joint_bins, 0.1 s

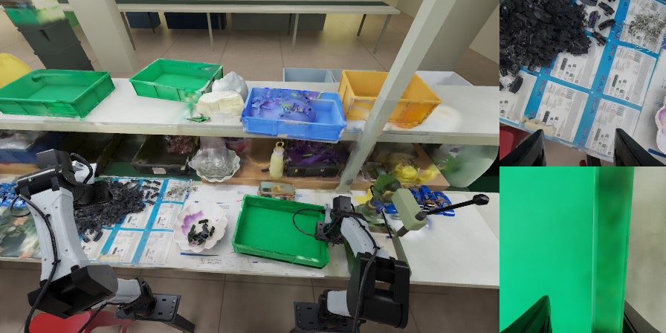R joints -9 80 47 -44 -9 -1, 264 -327 56, 23 13 -96, -11 -98 -16, 41. L joints 34 78 99 -84 6 12, 245 449 301, 43 15 -89, 33 -94 0, 47. Camera -121 -59 880, 68 4 -74, 5 -100 0

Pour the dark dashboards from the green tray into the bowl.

128 128 128 128 128 129 109 128 128 128 128 128 128 124
